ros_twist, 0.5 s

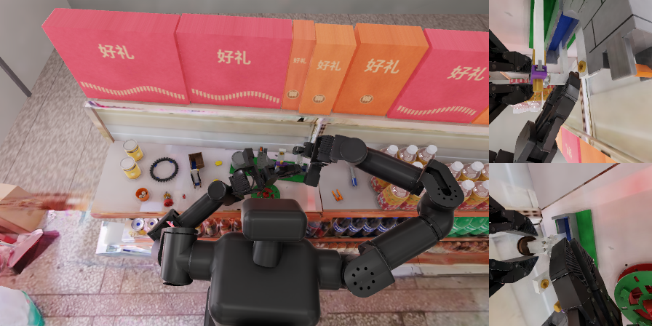R 509 -147 105, 52 19 -83, 8 96 27, 36. L 428 -133 102, 41 -88 -23, -1 -26 97, 16. Camera -167 46 1088, 53 3 -85, 8 -100 1

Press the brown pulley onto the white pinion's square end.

right_twist: {linear: {x: -0.012, y: 0.002, z: -0.002}, angular: {x: 0.00, y: 0.00, z: 0.00}}
right_gripper: {position: 0.026}
left_twist: {linear: {x: 0.001, y: 0.002, z: 0.002}, angular: {x: 0.00, y: 0.00, z: 0.00}}
left_gripper: {position: 0.000}
